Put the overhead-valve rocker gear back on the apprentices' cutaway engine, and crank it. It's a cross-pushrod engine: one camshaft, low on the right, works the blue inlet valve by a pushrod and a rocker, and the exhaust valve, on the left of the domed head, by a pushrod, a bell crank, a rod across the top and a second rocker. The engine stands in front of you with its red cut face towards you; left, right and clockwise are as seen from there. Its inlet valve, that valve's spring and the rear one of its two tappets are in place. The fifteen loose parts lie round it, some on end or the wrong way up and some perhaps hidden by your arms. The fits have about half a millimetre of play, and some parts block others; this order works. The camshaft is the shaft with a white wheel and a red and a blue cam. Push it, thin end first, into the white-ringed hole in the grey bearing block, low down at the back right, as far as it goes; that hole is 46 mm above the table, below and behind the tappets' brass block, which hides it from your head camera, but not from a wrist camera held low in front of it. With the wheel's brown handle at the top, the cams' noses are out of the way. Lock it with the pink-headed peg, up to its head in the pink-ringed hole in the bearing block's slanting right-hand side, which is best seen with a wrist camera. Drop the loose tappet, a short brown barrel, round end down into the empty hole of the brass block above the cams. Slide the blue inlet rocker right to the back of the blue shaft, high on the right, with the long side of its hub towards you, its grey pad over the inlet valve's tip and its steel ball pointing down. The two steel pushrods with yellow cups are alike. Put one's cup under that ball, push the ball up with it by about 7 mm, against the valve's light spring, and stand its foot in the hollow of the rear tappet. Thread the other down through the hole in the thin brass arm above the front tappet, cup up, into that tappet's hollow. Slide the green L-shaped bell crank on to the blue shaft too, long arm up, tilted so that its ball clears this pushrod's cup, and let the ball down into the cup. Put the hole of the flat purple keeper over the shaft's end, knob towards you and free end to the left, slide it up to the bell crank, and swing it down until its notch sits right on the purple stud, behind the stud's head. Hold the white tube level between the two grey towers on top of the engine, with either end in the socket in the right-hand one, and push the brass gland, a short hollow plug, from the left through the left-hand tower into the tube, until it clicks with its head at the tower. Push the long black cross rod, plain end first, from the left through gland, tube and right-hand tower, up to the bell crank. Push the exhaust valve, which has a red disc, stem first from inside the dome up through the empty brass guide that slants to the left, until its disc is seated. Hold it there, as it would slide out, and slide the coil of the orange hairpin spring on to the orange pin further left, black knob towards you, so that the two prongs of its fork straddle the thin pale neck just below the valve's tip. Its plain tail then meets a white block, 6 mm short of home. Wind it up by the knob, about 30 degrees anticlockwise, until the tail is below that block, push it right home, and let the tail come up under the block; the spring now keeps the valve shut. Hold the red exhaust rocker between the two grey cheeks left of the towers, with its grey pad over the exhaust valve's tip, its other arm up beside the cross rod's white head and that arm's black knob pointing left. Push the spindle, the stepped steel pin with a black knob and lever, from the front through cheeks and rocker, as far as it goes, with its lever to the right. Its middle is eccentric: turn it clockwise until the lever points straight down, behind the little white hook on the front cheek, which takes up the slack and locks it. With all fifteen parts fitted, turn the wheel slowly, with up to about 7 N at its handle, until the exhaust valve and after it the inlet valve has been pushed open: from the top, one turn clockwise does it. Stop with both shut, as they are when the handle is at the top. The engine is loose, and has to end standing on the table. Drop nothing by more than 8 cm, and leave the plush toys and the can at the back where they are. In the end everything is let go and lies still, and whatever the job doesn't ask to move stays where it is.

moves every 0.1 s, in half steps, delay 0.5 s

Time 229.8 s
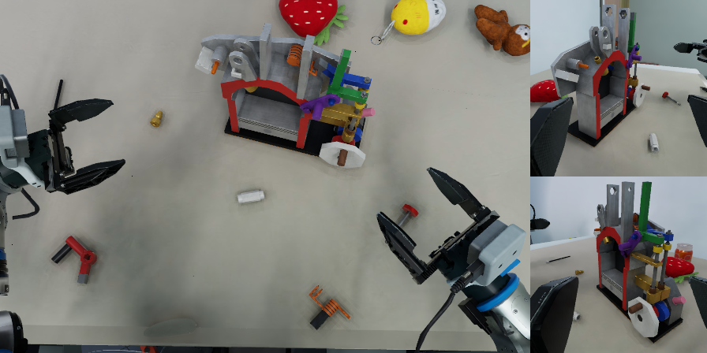C568 R540624298438490577578496562081e572601230 L455624317594488531531496405081e421633257

L492492500
L494496500
L498498500
hold
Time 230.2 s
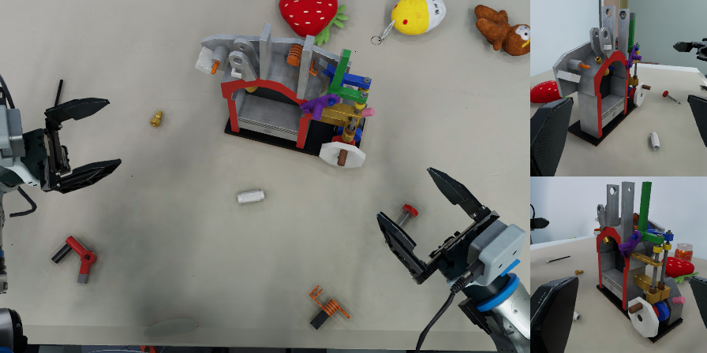C568 R540624298438490577578496562081e572601230 L454623317594488531531498405081e421633257

hold
hold
R484520505495490488490
R468540510491480476490
